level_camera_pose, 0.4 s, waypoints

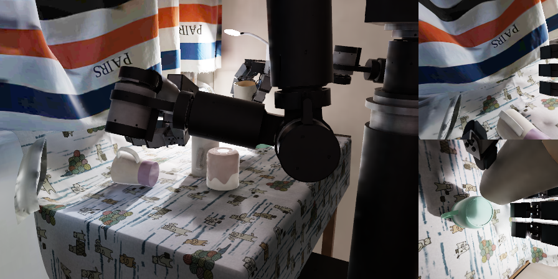R 137 212 1265, -21 98 -7, 22 -2 -97, 49, tips -108 -56 137, -128 -134 132, -87 -134 134, -63 -152 127. L -162 202 873, -96 12 25, 20 -30 93, 114, tips -110 42 144, -160 173 129, -135 196 128, -108 214 121. Camera 377, 0 26 96, 100 0 0
R534553566479598493522498403049t500500500i500500500m500500500r500500500 L460551468404512525520470593114t500500500i500500500m500500500r500500500

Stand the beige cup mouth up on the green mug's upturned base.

R545553573472595484508486401047i500499500 Lt501501500i501499500
